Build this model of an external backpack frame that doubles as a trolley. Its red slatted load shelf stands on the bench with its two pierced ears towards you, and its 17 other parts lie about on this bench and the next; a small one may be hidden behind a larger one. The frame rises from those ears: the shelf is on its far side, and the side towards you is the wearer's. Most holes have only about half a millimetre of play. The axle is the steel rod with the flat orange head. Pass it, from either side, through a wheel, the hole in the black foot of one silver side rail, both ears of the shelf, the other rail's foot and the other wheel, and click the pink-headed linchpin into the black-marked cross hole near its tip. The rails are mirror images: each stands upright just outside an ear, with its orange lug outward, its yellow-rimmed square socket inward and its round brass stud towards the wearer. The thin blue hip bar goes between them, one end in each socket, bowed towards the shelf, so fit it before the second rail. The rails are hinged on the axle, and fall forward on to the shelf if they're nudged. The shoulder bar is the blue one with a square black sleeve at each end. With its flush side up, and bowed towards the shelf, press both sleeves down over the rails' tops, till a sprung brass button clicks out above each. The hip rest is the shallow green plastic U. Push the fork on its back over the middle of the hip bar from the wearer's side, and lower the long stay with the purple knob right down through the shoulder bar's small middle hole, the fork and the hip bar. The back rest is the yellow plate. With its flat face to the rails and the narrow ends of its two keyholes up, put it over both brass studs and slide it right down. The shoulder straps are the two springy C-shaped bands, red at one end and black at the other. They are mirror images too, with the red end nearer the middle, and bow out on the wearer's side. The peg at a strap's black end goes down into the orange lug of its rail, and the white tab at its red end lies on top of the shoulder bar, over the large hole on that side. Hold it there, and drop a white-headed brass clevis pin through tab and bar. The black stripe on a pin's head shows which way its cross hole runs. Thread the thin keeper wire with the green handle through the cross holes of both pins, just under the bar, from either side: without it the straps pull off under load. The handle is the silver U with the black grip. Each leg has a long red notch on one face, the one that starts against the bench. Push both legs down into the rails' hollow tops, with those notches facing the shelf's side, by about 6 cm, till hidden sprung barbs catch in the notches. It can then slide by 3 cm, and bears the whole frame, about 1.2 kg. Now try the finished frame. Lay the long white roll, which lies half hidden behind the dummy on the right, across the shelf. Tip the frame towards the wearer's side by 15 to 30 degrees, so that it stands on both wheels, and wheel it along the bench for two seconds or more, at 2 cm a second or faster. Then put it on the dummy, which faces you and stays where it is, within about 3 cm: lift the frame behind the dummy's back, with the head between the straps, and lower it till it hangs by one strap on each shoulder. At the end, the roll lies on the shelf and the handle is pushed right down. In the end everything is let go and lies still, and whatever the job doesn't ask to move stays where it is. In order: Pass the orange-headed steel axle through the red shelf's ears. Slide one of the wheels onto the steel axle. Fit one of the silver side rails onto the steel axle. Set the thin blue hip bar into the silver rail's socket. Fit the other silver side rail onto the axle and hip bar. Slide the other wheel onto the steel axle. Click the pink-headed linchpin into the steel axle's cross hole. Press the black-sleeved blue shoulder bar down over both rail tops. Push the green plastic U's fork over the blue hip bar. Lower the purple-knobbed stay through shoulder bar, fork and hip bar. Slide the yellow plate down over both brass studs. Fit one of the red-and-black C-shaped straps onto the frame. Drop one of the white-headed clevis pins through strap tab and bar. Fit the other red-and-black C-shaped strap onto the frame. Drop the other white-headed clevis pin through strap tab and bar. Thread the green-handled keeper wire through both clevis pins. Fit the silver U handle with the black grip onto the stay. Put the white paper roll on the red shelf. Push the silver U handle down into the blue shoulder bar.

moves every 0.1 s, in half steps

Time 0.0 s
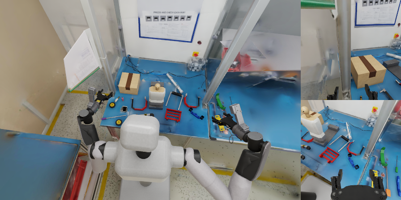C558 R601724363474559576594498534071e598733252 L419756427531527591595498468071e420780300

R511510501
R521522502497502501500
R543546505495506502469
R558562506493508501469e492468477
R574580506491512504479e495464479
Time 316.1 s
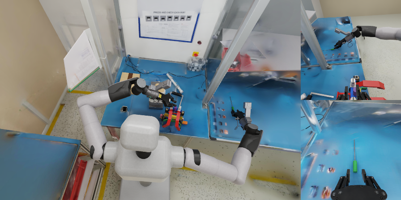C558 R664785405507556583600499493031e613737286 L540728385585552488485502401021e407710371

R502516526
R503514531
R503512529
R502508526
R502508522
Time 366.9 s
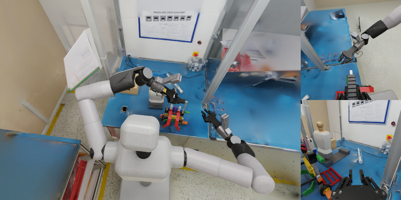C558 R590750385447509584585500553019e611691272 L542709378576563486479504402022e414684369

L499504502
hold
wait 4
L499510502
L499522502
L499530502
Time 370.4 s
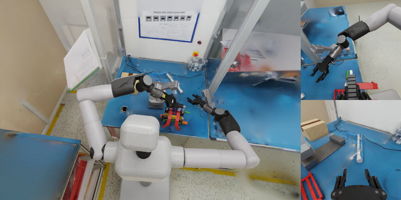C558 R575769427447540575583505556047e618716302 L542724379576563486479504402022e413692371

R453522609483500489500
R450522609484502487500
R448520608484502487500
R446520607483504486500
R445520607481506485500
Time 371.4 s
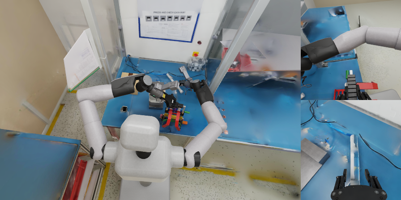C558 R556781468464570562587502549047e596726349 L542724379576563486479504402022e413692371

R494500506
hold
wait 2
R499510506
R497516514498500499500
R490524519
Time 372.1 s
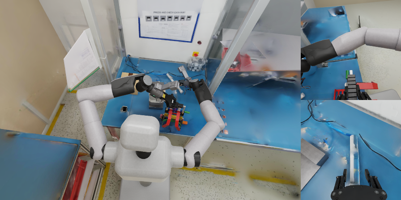C558 R555783471465571561587501548047e593727351 L542724379576563486479504402022e413692371

R486526522498498499500
R485524519
R488520518
R490514515
R493512510
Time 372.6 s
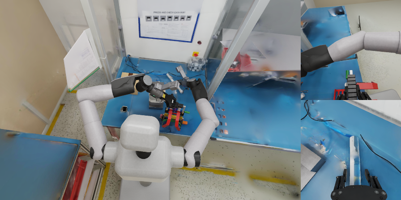C558 R553788475465572560587501549047e587728356 L542724379576563486479504402022e413692371

R495506504
R497504501
R497502501500498500460
R497502501500498500460
R500500500500500500466
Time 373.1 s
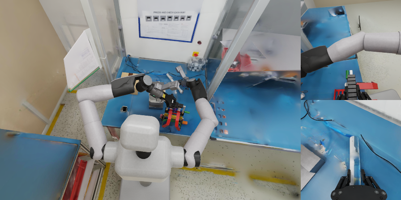C558 R552789475465572560587501549027e586728357 L542724379576563486479504402022e413692371

R498500499500500500475
R497500501500500500475
R497500501499500502475
hold
hold
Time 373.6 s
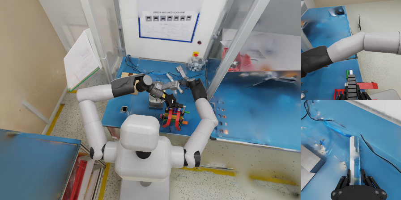C558 R552789475465572560587502549027e586728357 L542724379576563486479504402022e413692371

hold
hold
R500482500
R500466500
R499442502
R499428502
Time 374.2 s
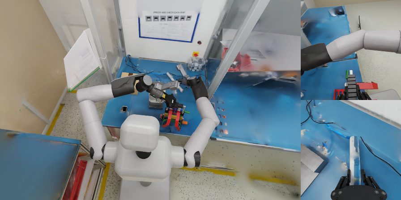C558 R552784475465573559587502549027e587726357 L542724379576563486479504402022e413692371

R502444480503490499490
R503470456504480497490
R513488421501470494490
R514486398499462493490
R518484382500460491490
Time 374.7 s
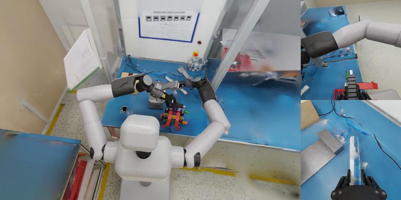C558 R553776457453574549572500569027e600720346 L542724379576563486479504402022e413692371

R519484376500460491490
R519488372498458495490
R522490371497460496490
R524494372496462498490
R523492374496462500490
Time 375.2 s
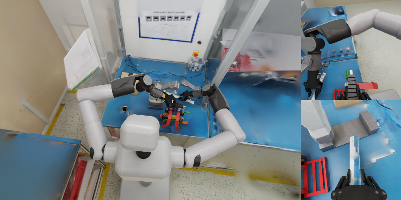C558 R557774424441576527542500591027e612715328 L542724379576563486479504402022e413692371

R520494391497470501490
R515494406498476504490
R488496425500480504490
R470496443502484505490
R459498450502486505490
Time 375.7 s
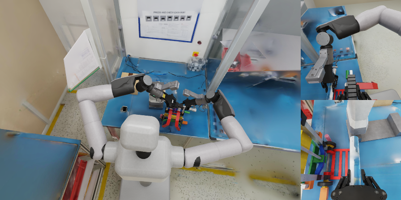C558 R555773404435574514523501597027e616714317 L542724379576563486479504402022e413692371

R464500453501488507490
R469512469500494504490
R476526482
R475530487
R475530487
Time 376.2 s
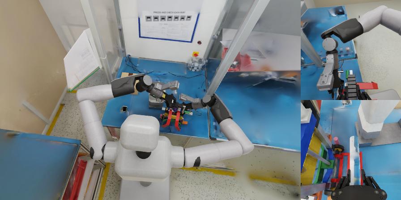C558 R549776399433573512520502598027e617714315 L542724379576563486479504402022e413692371

R477524488
R479520489
R488510493
R495504497
hold
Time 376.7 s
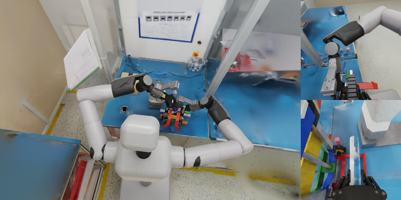C558 R545780397433573512520502598027e617715315 L542724379576563486479504402022e413692371

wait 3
R498502499
R498506499
R500508500501500503490
R500506500
R502508501
R502506501502502501490
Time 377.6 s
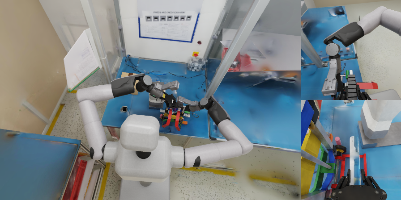C558 R545782397432572513520502598027e617715315 L542724379576563486479504402022e413692371

R502506501
R501506498501500503490
R501506498
R504508500
R504506502501502503490
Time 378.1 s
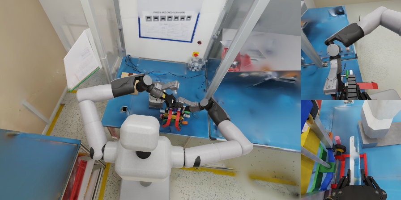C558 R545783397431571513520501598027e617716315 L542724379576563486479504402022e413692371

R502506501
R502506501
R502504501
hold
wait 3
R502500501500500500514
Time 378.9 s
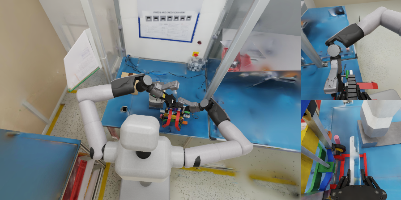C558 R545784397430570514520501598027e617716315 L542724379576563486479504402022e413692371

R502500501500500500513
R500500500500500500511
hold
hold
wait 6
R505488498
